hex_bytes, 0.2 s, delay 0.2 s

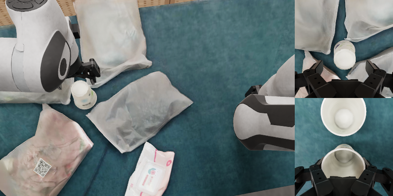R 292 707 224, 0 100 0, 17 0 -99, 69. L -199 669 322, 0 100 0, 99 0 16, 85. Camera 783, 0 92 38, 100 0 0

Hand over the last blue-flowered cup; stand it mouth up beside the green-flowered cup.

7F67FD8678008008003037FF80788D800800800000
